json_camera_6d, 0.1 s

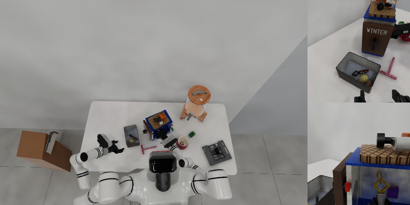R 28 200 1376, -51 -52 69, 84 -46 27, 16. L -234 293 1258, 47 1 88, 68 64 -37, 62. Camera 1396, 0 -50 -87
{"right": {"position": [0.028, 0.200, 1.376], "rotation": [-0.176, -0.715, -0.676, 0.845, -0.463, 0.269], "gripper": 0.016}, "left": {"position": [-0.234, 0.293, 1.258], "rotation": [0.564, -0.770, -0.298, 0.676, 0.638, -0.370], "gripper": 0.062}}

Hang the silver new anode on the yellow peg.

{"right": {"position": [0.025, 0.194, 1.379], "rotation": [-0.176, -0.716, -0.676, 0.845, -0.462, 0.270], "gripper": 0.000}, "left": {"position": [-0.234, 0.293, 1.258], "rotation": [0.563, -0.771, -0.298, 0.676, 0.637, -0.370], "gripper": 0.062}}
